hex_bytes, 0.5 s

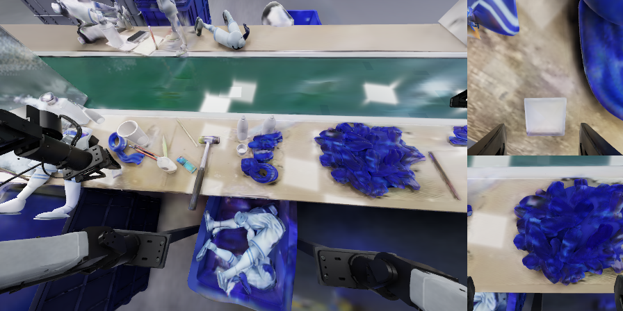R 368 145 146, 2 89 46, 100 1 -6, 98. L -441 420 146, -2 100 4, 84 0 55, 51. Camera 450, -3 91 42, 100 3 0

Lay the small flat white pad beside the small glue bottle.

8008008008008008000007F88058938008008007BB
